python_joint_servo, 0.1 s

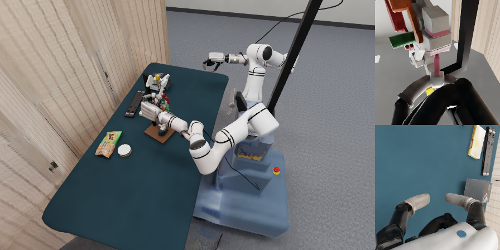R joints -46 -101 90 -105 -19 -39 -108, 284 -375 238, 48 30 -82, 84 9 53, 24, tips 14 95 118, 4 119 150, -8 77 94, -25 82 78, -43 76 77. L joints -46 -75 -33 -107 -136 -55 -203, 488 61 351, 12 -94 32, 99 15 5, 17, tips 17 96 113, 44 112 140, 34 76 79, 51 74 70, 61 81 51. Camera 133 785 1053, 15 -63 -76, -97 -24 0
right.servo_j([-0.812, -1.764, 1.563, -1.834, -0.338, -0.681, -1.881])
right.gripper.move(0.024)
right.move_thumb(0.014, 0.095, 0.118)
right.move_index(0.004, 0.119, 0.150)
right.move_middle(-0.008, 0.077, 0.094)
right.move_ring(-0.025, 0.082, 0.078)
right.move_little(-0.043, 0.076, 0.077)
left.servo_j([-0.801, -1.314, -0.571, -1.871, -2.366, -0.962, -3.539])
left.gripper.move(0.017)
left.move_thumb(0.017, 0.096, 0.113)
left.move_index(0.044, 0.112, 0.140)
left.move_middle(0.034, 0.076, 0.079)
left.move_ring(0.051, 0.074, 0.070)
left.move_little(0.061, 0.081, 0.051)

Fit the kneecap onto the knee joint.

right.gripper.move(0.031)
left.servo_j([-0.797, -1.331, -0.565, -1.854, -2.350, -0.960, -3.546])
left.gripper.move(0.008)
left.move_index(0.044, 0.112, 0.139)
